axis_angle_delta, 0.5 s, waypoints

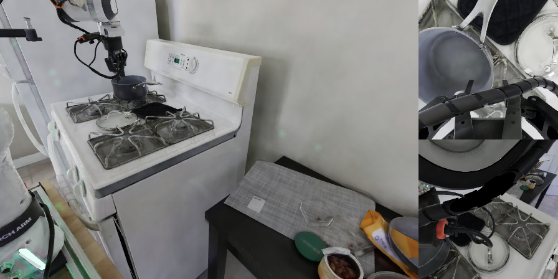R 514 453 158, 3 3 -100, -81 -58 -4, 45. Camera 65 -474 404, 65 55 -52, 66 -75 2

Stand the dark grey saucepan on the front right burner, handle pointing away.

position: 0.0 -0.1 -6.8; rotation: -0.76 -0.15 -0.63 0.7; gripper: 4.5
